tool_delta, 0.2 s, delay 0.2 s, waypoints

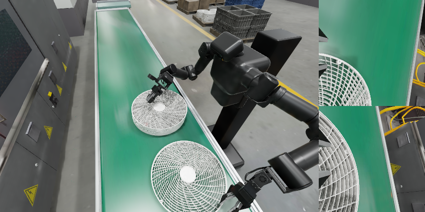R -83 762 793, -64 60 -47, -36 31 88, 34. L 296 779 123, -59 72 -36, -52 0 85, 33. Camera 973, 0 72 69, 100 0 0

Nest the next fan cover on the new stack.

R477640435478497494499 L500500500499499500501
